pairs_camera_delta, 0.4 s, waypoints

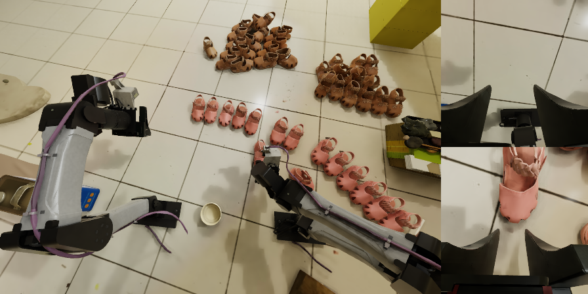R 187 109 672, 1 -36 93, 100 -3 -3, 41. L -305 -59 566, 8 -12 99, 99 8 -7, 68. Camera 728, -4 -34 -94

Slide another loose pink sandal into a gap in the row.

R: position x=+1 y=-7 z=+24 rotation rx=-0.3 ry=+0.9 rz=+0.2 | L: position x=+0 y=+0 z=+0 rotation rx=-0.2 ry=+0.1 rz=+0.6 grip=+1
